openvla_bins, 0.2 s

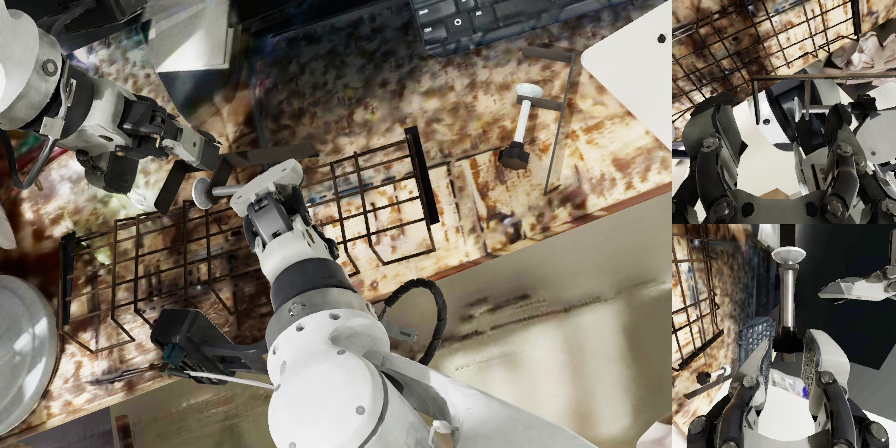R -48 -25 771, -25 -62 74, -47 -59 -66, 27. L -137 -53 806, 54 31 78, 83 -6 -55, 74. Camera 853, -31 -36 -88

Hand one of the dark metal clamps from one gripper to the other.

135 124 130 123 123 139 0 123 125 119 128 129 128 158
